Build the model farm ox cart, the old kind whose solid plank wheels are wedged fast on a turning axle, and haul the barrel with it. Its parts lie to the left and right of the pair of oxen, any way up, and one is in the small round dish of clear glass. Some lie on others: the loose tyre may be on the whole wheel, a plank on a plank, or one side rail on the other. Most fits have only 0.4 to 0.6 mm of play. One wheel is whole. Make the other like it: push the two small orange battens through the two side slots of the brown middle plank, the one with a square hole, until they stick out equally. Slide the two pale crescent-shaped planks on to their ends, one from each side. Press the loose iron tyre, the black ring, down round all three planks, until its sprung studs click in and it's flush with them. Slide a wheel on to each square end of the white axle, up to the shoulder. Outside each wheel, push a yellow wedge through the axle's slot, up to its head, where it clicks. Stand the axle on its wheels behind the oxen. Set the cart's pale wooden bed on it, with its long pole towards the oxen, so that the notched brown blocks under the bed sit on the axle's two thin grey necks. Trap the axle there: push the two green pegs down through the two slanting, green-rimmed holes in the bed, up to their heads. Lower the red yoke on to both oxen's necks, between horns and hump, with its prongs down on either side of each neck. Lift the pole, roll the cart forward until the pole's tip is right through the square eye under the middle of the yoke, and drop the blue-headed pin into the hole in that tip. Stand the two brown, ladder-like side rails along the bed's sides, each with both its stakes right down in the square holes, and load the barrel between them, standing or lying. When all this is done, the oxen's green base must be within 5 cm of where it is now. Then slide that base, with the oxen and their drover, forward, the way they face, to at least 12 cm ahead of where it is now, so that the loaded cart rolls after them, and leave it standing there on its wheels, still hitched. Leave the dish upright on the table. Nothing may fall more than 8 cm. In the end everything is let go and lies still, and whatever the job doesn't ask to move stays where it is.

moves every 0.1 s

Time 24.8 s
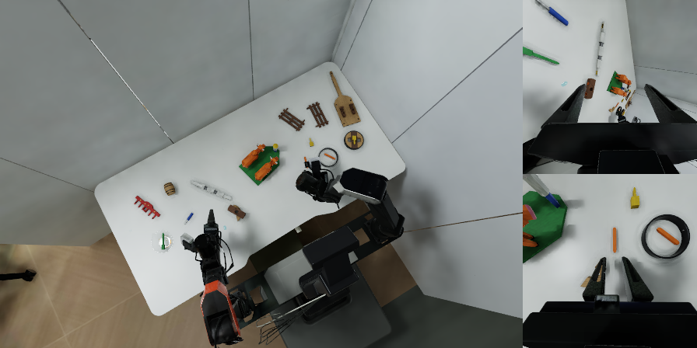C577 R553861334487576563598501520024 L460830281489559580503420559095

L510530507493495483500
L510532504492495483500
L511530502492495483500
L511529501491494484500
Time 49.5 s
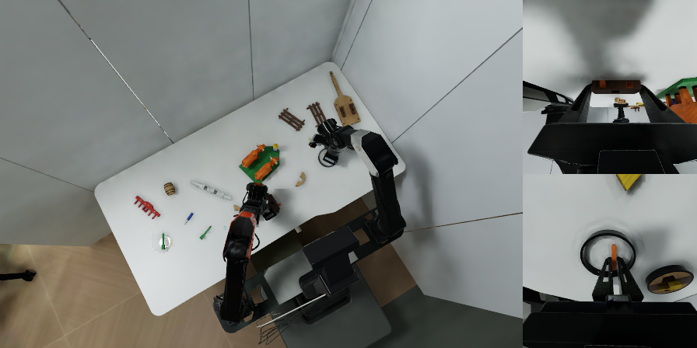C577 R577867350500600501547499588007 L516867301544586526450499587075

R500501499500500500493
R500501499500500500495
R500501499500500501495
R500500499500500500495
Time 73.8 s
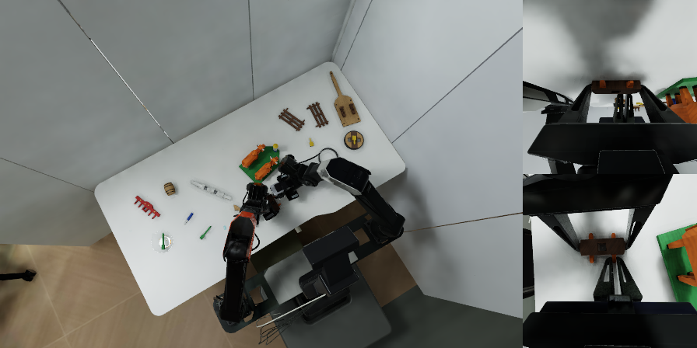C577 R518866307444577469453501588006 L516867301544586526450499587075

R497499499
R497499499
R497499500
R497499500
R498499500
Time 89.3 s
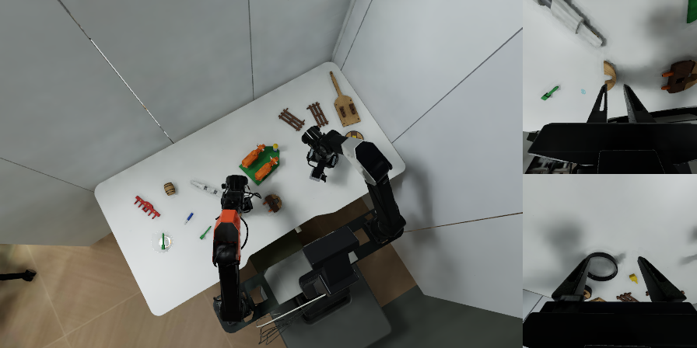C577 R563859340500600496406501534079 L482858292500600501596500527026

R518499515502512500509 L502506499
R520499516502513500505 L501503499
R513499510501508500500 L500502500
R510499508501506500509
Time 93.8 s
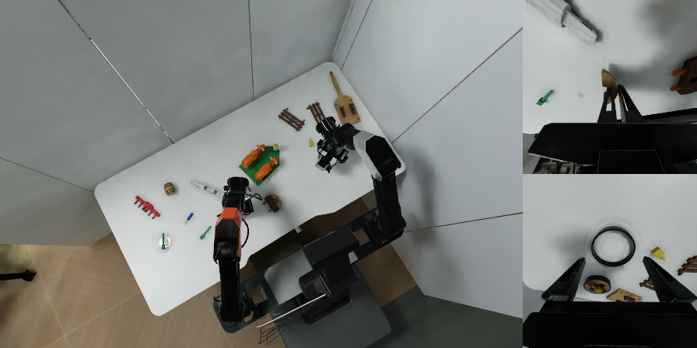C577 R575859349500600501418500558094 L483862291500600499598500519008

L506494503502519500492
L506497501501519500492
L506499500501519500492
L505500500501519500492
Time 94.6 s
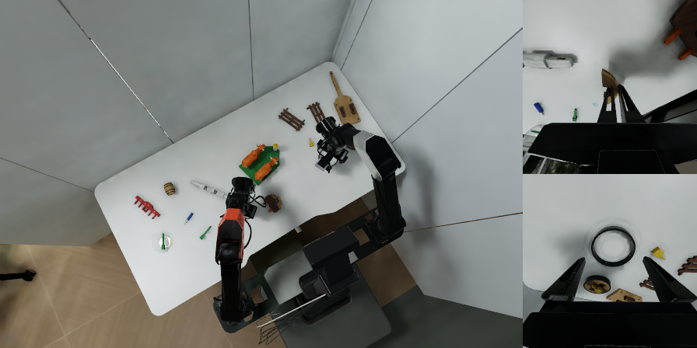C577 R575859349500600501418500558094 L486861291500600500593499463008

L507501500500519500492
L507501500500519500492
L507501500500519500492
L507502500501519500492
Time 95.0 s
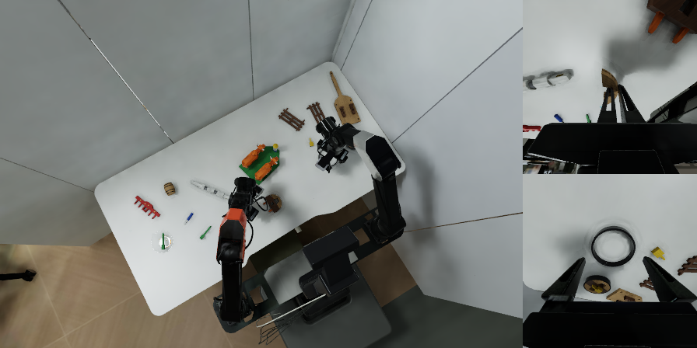C577 R575859349500600501418500558094 L487862291501600500581499441008

L507502500501519500492
L507501499500519500492
L507501500500519500492
L507501500500519500492
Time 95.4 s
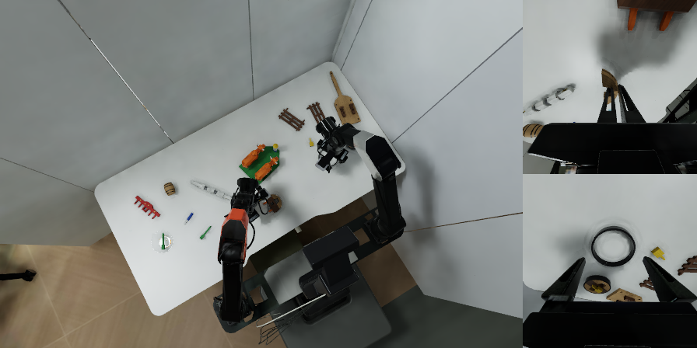C577 R575859349500600501418500558094 L489862291501600500561500421008

L507501500500519500492
L507502500500520500492
L507502500501519500492
L507502500501519501492
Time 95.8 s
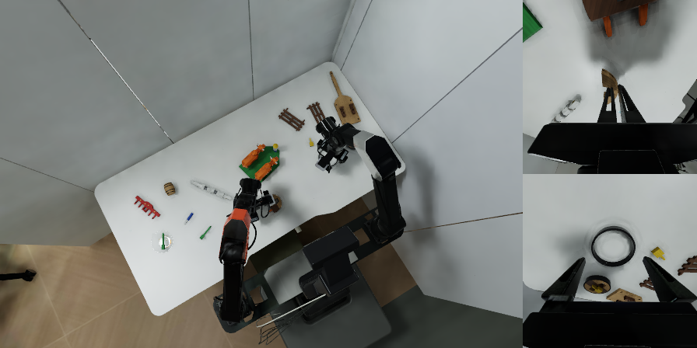C577 R575859349500600501418500558094 L491863291500600500533500406008

L507502499500519501492
L507501500500519500492
L507502500500519500492
L507502500500519500492
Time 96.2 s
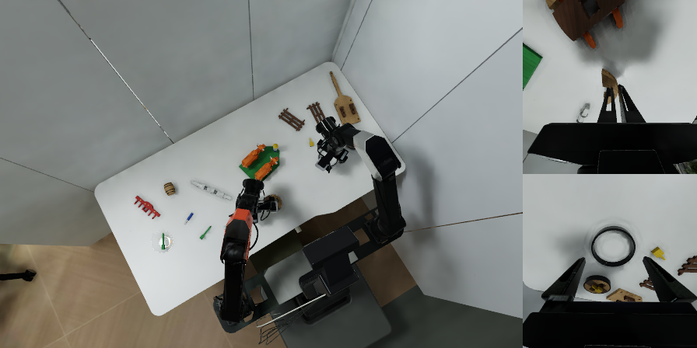C577 R575859349500600501418500558094 L493863291500600500506500400008

L507502499500519500492
L507502499500519500492
L507502500500519500492
L507502500500519500492
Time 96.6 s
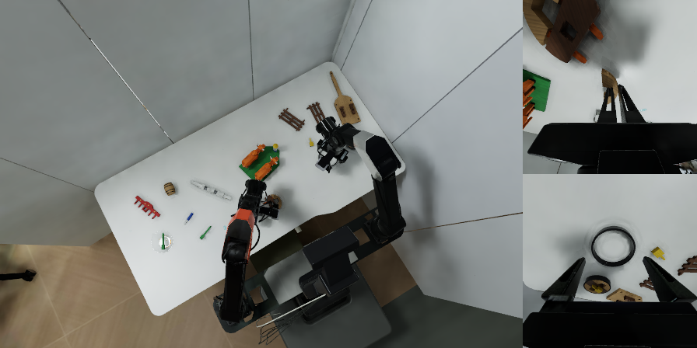C577 R575859349500600501418500558094 L495864290500600500477500403008

L507501500500519500492
L507501500500520500492
L507502500500520500492
L507502500501519500492
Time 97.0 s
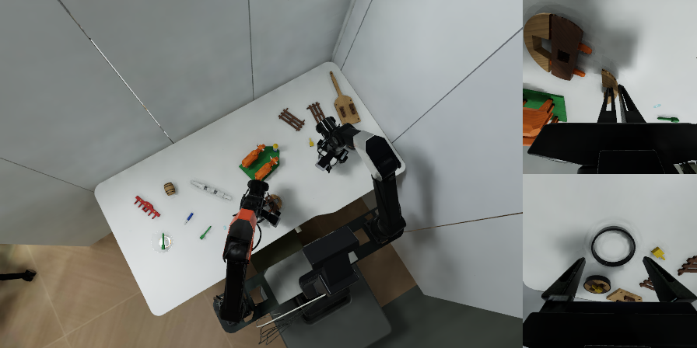C577 R575859349500600501418500558094 L497864290500600500450500413008

L506502500501519500492
L506501499500519500492
L506501500500519500492
L506501501500519500492
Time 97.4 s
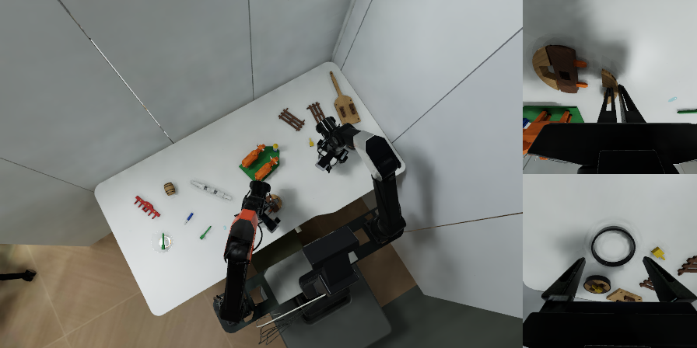C577 R575859349500600501418500558094 L498865290500600500428500431008

L507502501500517500492
L508502502501515500492
L509503502500508500492
L509503503
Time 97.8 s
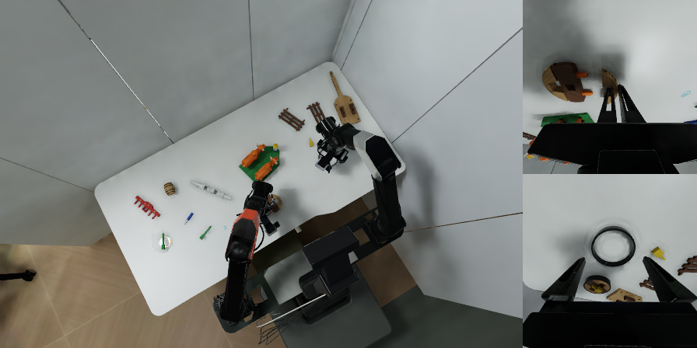C577 R575859349500600501418500558094 L500866290500600500418500443008

L509504504
L508504503
L506503502
L504501501
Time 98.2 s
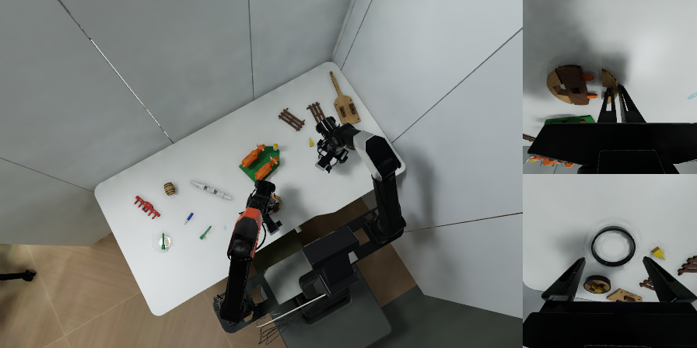C577 R575859349500600501418500558094 L502867291500600499418500443008

L502500501
L502500500
L502500500
L502500500
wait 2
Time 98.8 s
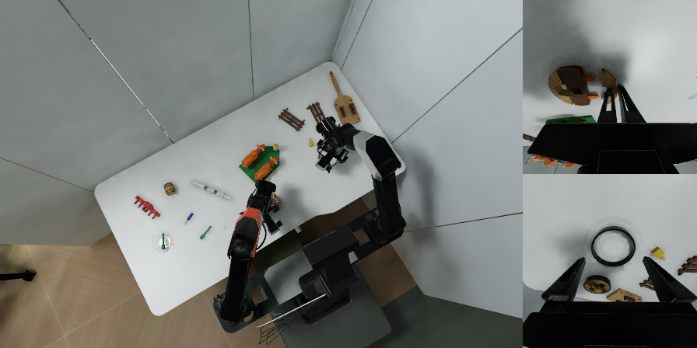C577 R575859349500600501418500558094 L502867291500600499417500443008

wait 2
L502500501
L504500502
L506501503
L506501503
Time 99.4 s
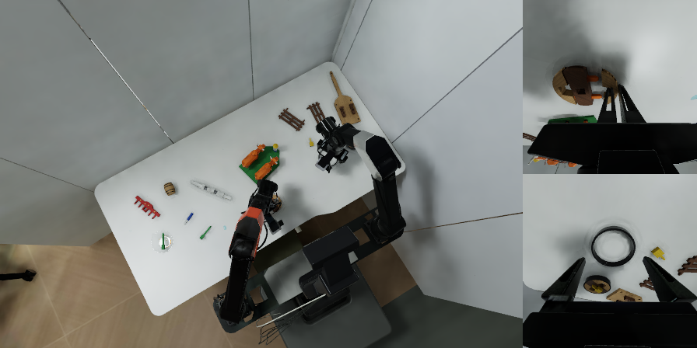C577 R575859349500600501418500558094 L504867292500600500418500443008

L505501503
L505501502
L505501502
L505501502
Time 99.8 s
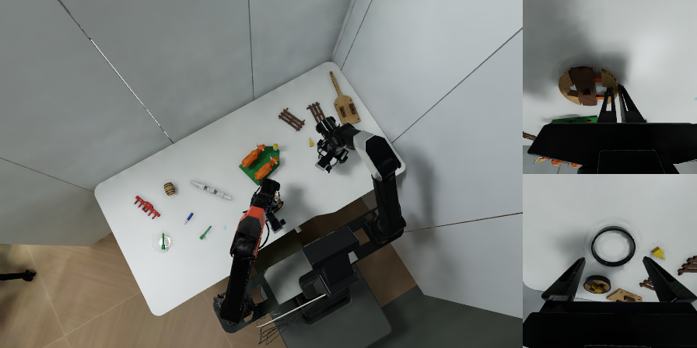C577 R575859349500600501418500558094 L506867293500600500418500443008

L504501503
L504501503
L505501504
L507501504
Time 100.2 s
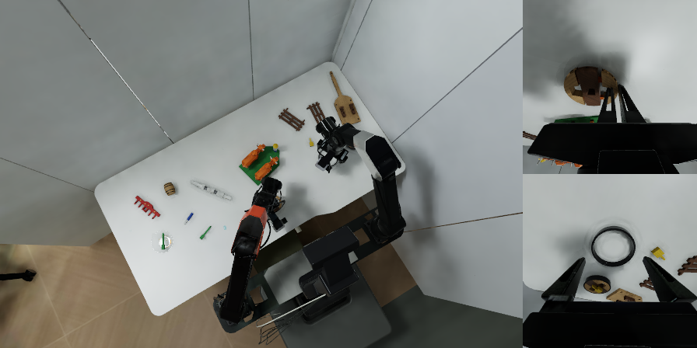C577 R575859349500600501418500558094 L507867294500600500418500443008

L506501503
L503501501
hold
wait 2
L500501500500500501514
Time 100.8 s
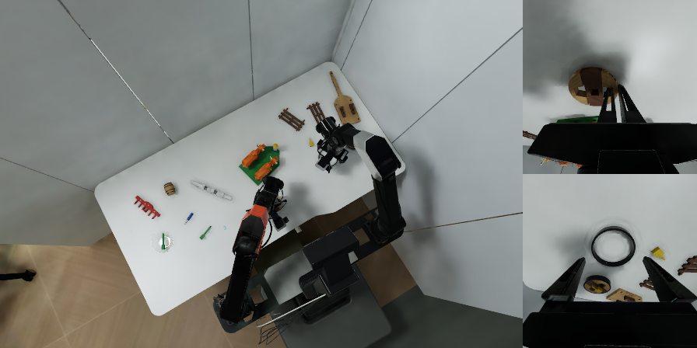C577 R575859349500600501418500558094 L508867295500600500418500443008

L500501500500500501507
hold
hold
hold
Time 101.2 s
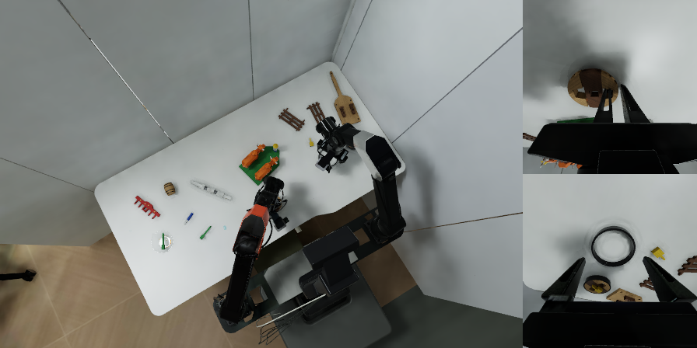C577 R575859349500600501418500558094 L508868294499600499417499444015

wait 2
L500487501
L500475501
L504476504501500499514
L508481507502500499514
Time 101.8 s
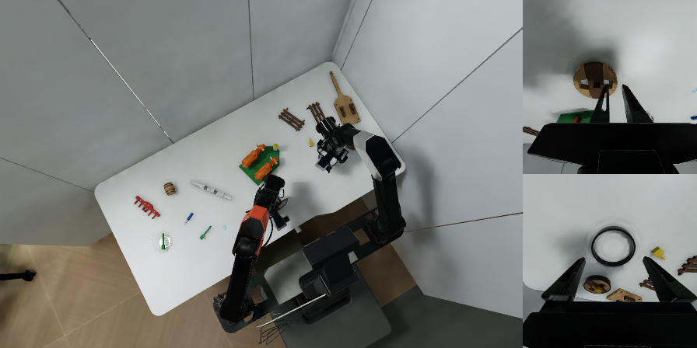C577 R575859349500600501418500558094 L508863295499600498418498443021

L509492506501501499526
L508499505500501500520
L508503505500501500529
L509506505499501500520
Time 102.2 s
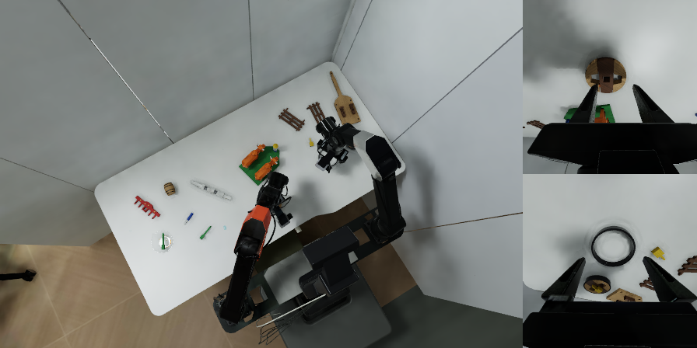C577 R575859349500600501418500558094 L512860298500600501417500444060

L508507504499501500529
L508508504499501500520
L506510503499500500515
L505512503499500500507
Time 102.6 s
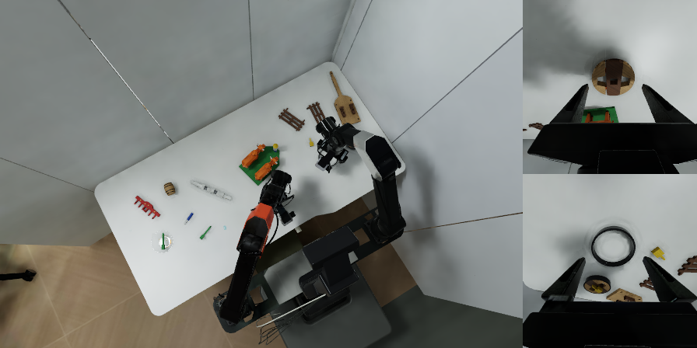C577 R575859349500600501418500558094 L514862300500600500417500444088

L504511502
L502510501
L500510500
L499510499
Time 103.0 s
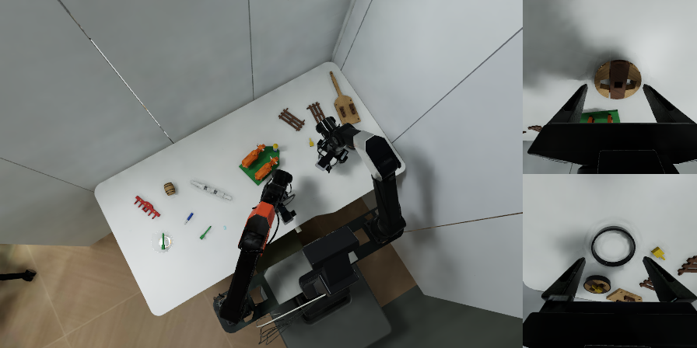C577 R575859349500600501418500558094 L515865301500600501417501444090

L498509498
L498508498
L499505499499500500460
L499503499499500500460
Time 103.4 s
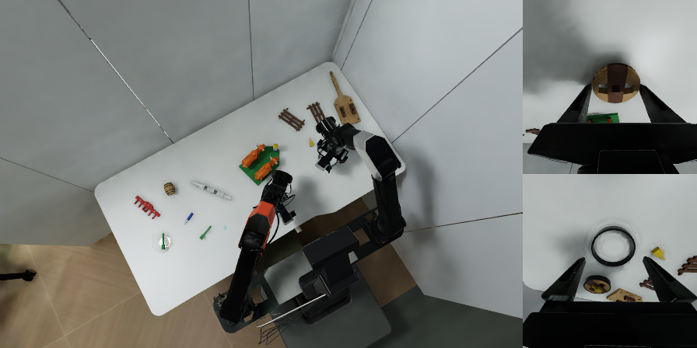C577 R575859349500600501418500558094 L515867301500600501417500444076

L499502499499500500460
L499502499499500500460
L498502499499500500460
L498502499499500500460
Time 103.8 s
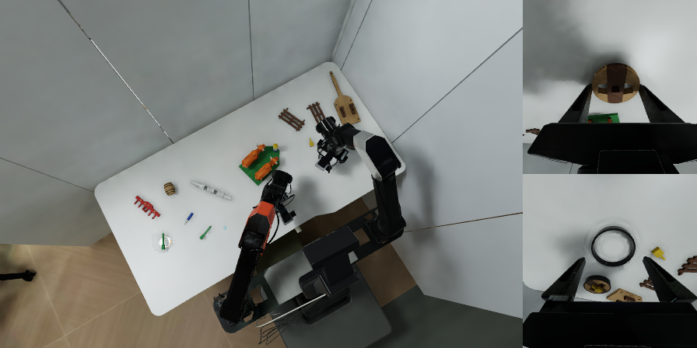C577 R575859349500600501418500558094 L515867301500600501417501444074

L499502499
L499502499
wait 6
R500506500
R501512500
R501514499
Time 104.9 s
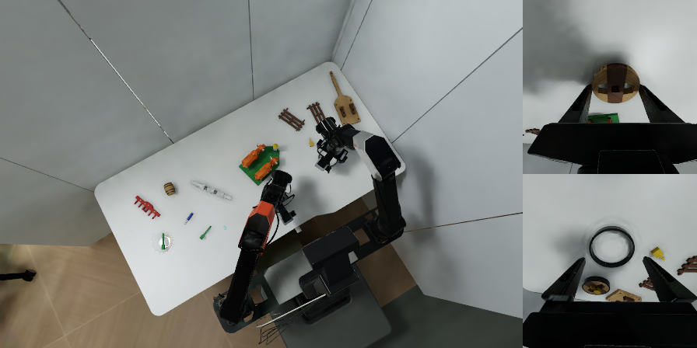C577 R574860350499600502418498558094 L515867301500600501417501444074

R502513498
R501511498499499499500
R501506499
R500506500
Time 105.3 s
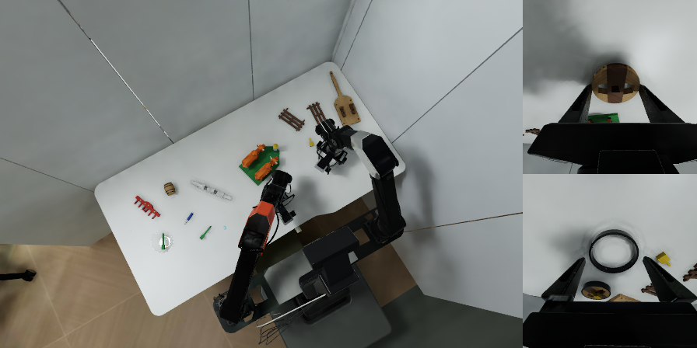C577 R575864349500600501418499557094 L515867301500600501417501444074

R500507500
R501509499
R501509499
R501505499499500500460
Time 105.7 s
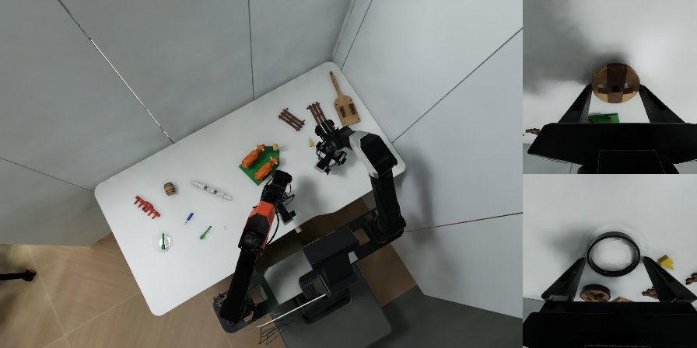C577 R575867349500600501418499557088 L515867301500600501417501444074

R501503500499500500460
R500501500500500500460
R500501500500500500460
R500501500500500500460
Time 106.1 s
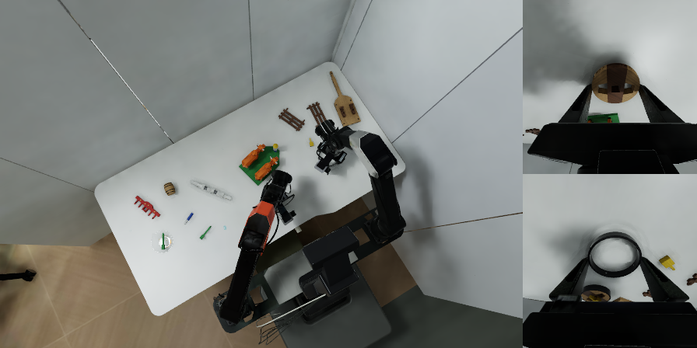C577 R575867349500600501418499557081 L515867301500600501417501444074

hold
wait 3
L500501499500500500515
L500501499500500500515
L500501500500500500512
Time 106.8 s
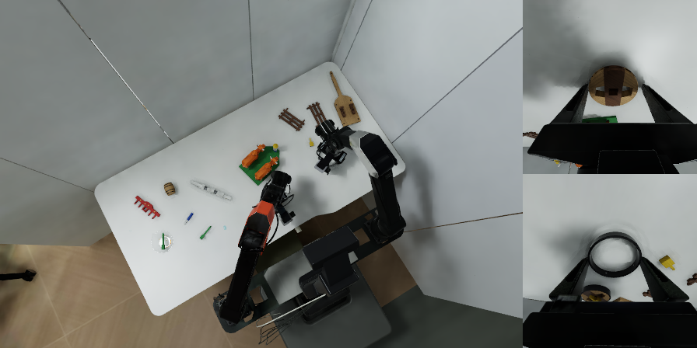C577 R575867349500600501418499557081 L515868300500600499417499444086

L502497502
L502496502
L502497502
L501497502
L501483500
L501468499
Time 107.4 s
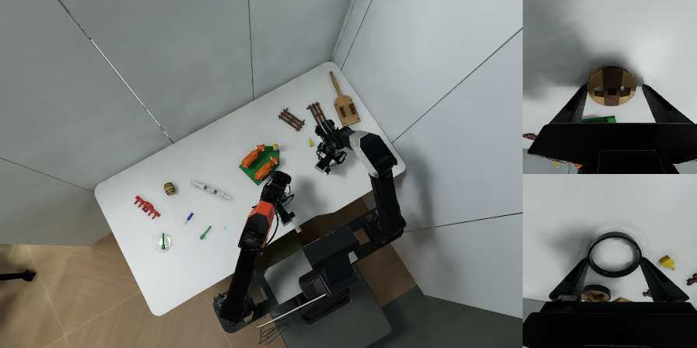C577 R575867349500600501418499557081 L514866299499600497417498444087

L502473502
L494479500504494498500
L484483494505487498500
L477483488505483498500
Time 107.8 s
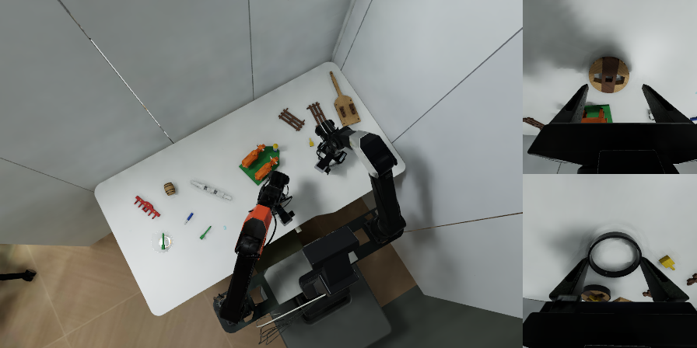C577 R575867349500600501418499557081 L512859298501600502424502435087

L475481489507481497500
R499488499 L474480489507480496500
R497476498 L474481488507480496500
R486477489500499500490 L476483489507483497500
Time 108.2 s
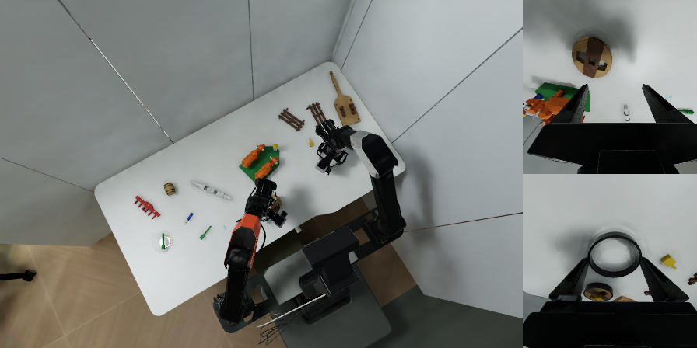C577 R575864348501600499419501558081 L502855293503599511444511418087

R473482484502498501490 L479485490506485497500
R471489478500496500490 L482487492505487497500
R471493477500496500490 L483488493504488497500
R471495477500496500490 L483488492504487497500
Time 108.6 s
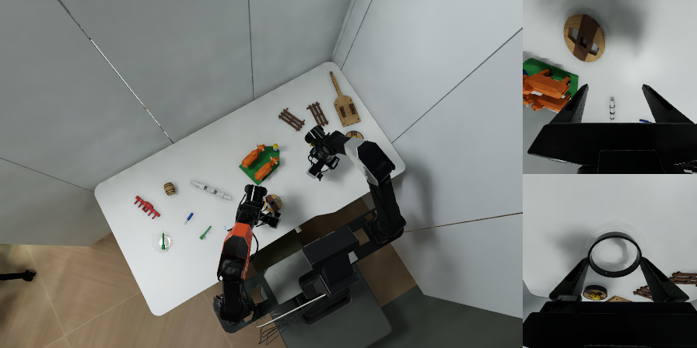C577 R564860341500600500418500557081 L496851290504599516461517410087

R470496475500496500490 L483489492505487498500
R470497475500496500490 L483489492505487498500
R469496474500496500490 L483489492504487497500
R469496475500496500490 L483489492504487497500
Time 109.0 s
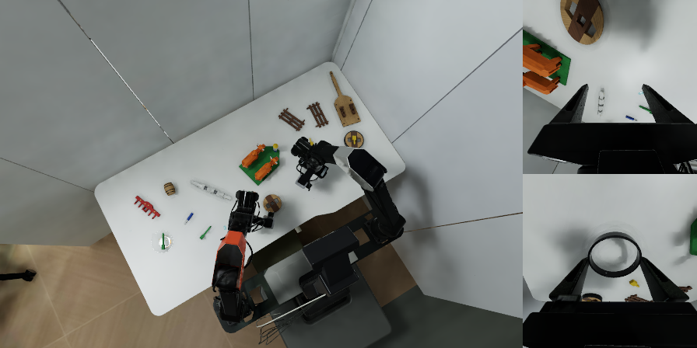C577 R555860333500600500416500555081 L490849287504598521476522405087

R469496475500496500490 L483489492505486497500
R470496475501497500490 L484489492505486497500
R470496474501496500490 L484489492505487498500
R469496474500496500490 L484490492505487498500
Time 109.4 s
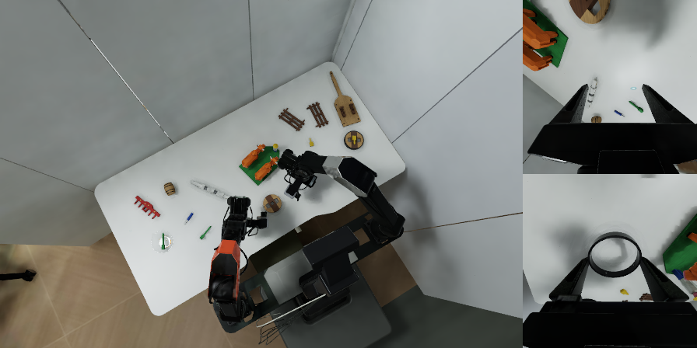C577 R542859322500600500414500552081 L484846284503596528497528404087

R469497474500496500490 L484490492504487497500
R470497475500496500490 L484490492504487497500
R470496474500497500490 L483490493505487497500
R469496474500497501490 L483490492505487497500
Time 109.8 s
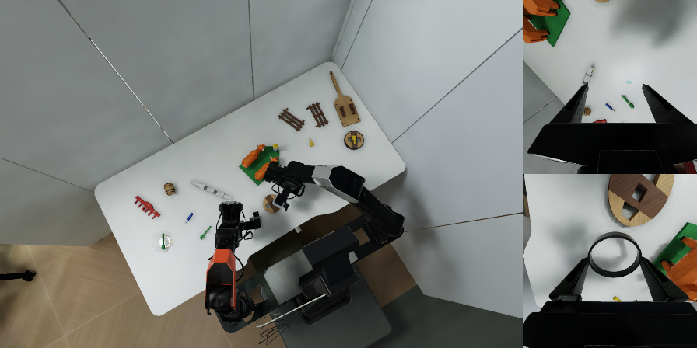C577 R530859313500600500413500549081 L478843281502594533515532407087

R469496474501496501490 L484490492505486498500
R470497474501496500490 L484490492505486498500
R470497474500497500490 L484491491505487497500
R471498475500497501490 L484491492505487497500
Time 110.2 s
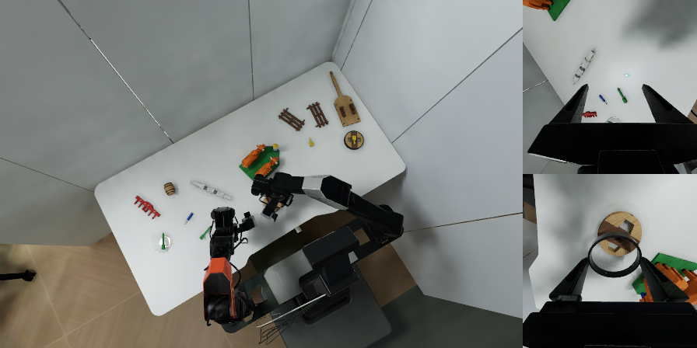C577 R519859304500600500412500547081 L472840278499593538533536413087

R481503484 L481490491505484497500
R491508492 L479488490506482497500
R498505497 L486491493505489498500
L487492493505490499500
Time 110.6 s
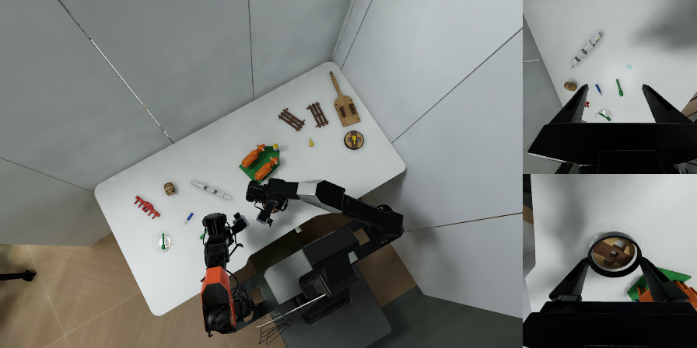C577 R515862300500600500411500545081 L466837275494590543550540423087

R500497499 L487492493504488498500
R500497499 L486492492504488498500
R500497499 L491494495503493499500
R500497500 L493496495503494499500
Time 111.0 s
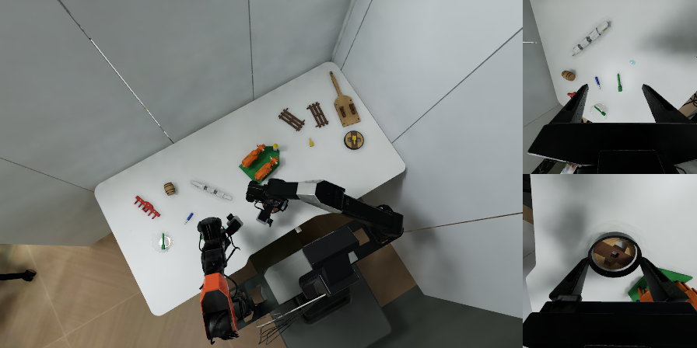C577 R516862300500600500411500545081 L462835273491589545560541432087

R500497500 L493496496503493499500
L492495496503493499500
L492495496503494499500
L492496496502494499500
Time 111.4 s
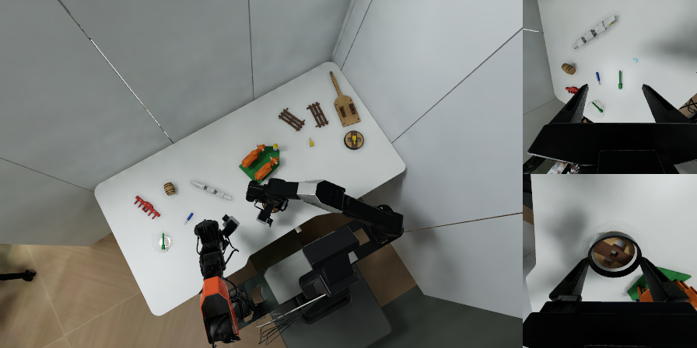C577 R515861300499600500411499545081 L460834272488587547566542438087

L493496496502493499500
L495497497502495499500
L498498498
L499498499
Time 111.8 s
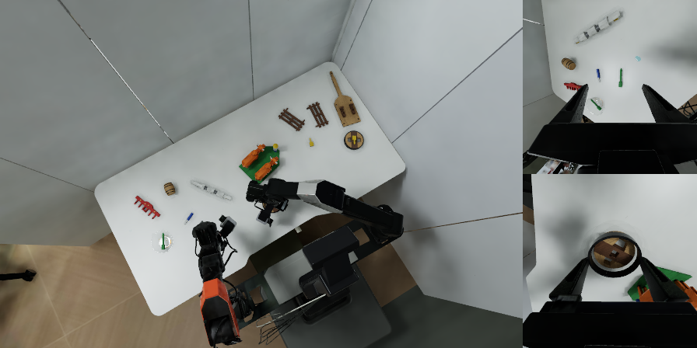C577 R516861300500600500411500545081 L458834271487587548570542442087

hold
hold
R500501502500502500490
R501502504500503500490
R501502504
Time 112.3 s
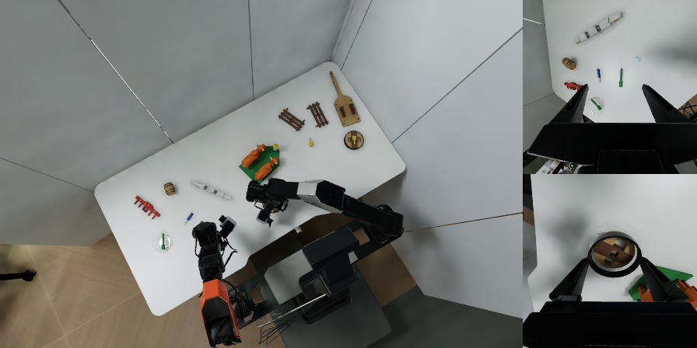C577 R516861300500600500411500546081 L458833271487587548570543443087

R500501502
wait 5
R500503501
R500505501
R500506501
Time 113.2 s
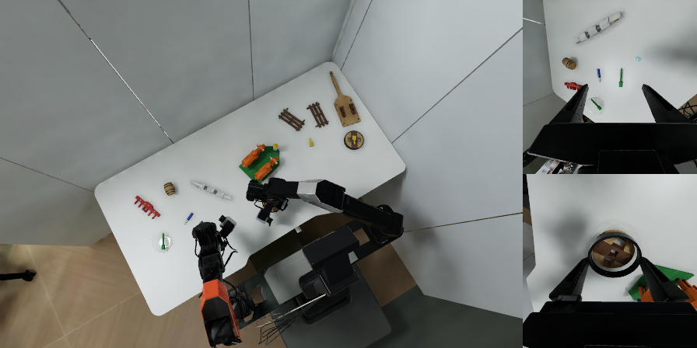C577 R515862301499600500412499547081 L458833271487587548570543443087

R500506500
R500505500
R500505500
R500505500
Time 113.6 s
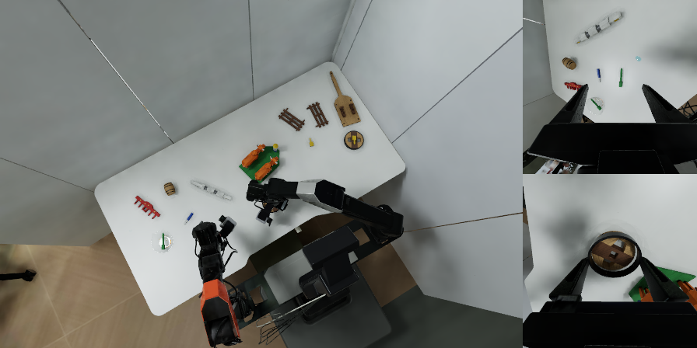C577 R515863301499600500412499547081 L458833271487587548570543443087

R500505500
R501507500
R500508500
R500507500
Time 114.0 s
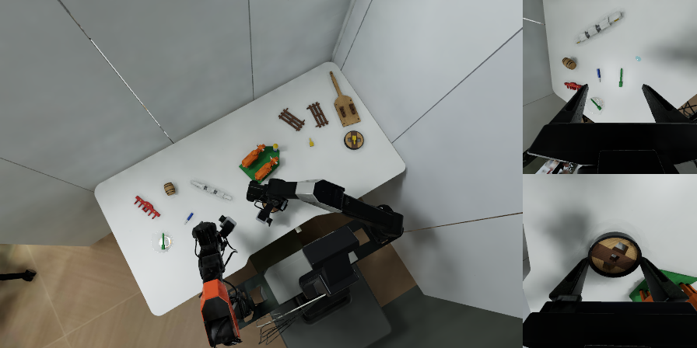C577 R515865301499600500412499547081 L458833271487587548570543443087

R500507500
R500508500
R500508500
R500507500
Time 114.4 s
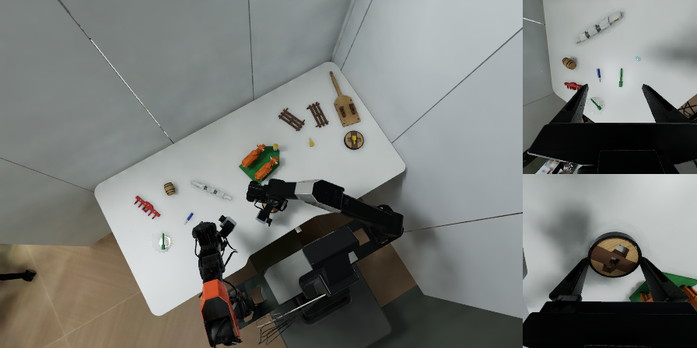C577 R515867301499600500412499547081 L458833271487587548570543443087

R501504500
R501503500
R501503500
R501503500
R501503500
R501503500
R501503500
R501503499500500498490
R501503497500500496490
R500504498500499497490
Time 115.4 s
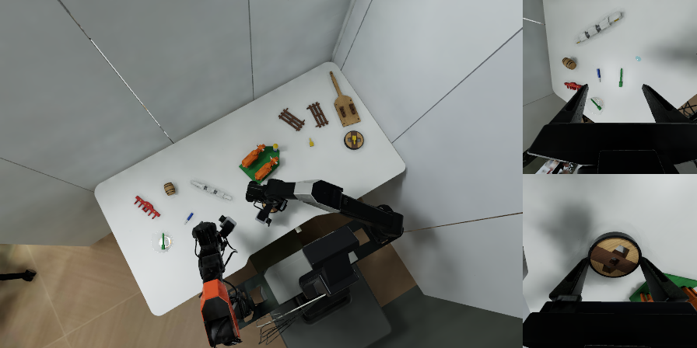C577 R515867301500600500412500547081 L458833271487587548570543443087

R500503498
R501503498
R501503498
R501503498
R501503498
R501503499
R501503499
R501502500
R500500502500501500490
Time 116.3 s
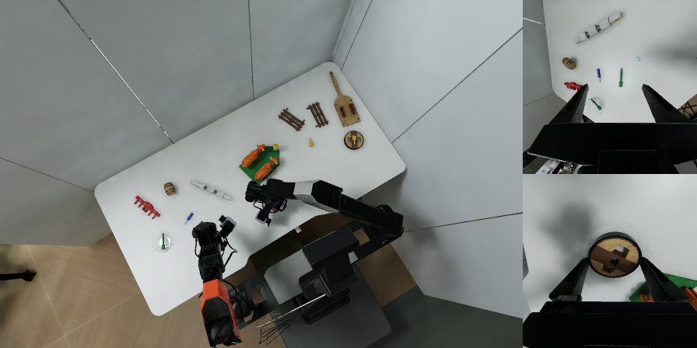C577 R515867301501600500412500547081 L458833271487587548570543443087

R500500502500501500514
R500501501500500500513
R500501501500500500511
R499497501
